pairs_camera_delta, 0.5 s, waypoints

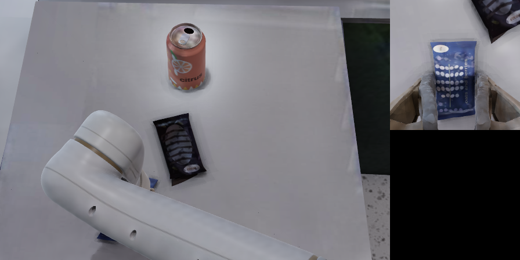R -106 121 997, 6 29 95, 97 21 -13, 57. Camera 926, 0 -52 -85

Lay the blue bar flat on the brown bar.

position x=+0 y=-21 z=-34 rotation rx=+0.1 ry=+0.1 rz=+0.0 grip=-41
